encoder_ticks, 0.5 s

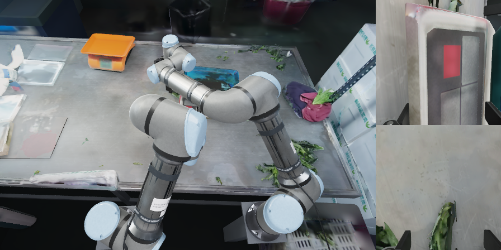R joints -53 -141 -53 -75 90 -33, 726 81 62, 0 0 -100, 94 -34 1, 88. L joints -119 -134 -120 44 109 -101, 564 -62 56, 87 -12 -47, 47 -7 88, 88. Camera -104 41 935, 54 -4 -84, -4 -100 2
1446,440,1440,1191,3070,1674,88,694,528,677,2546,3284,902,88

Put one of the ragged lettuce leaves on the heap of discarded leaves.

1445,435,1429,1206,3070,1674,88,694,544,679,2538,3284,904,88
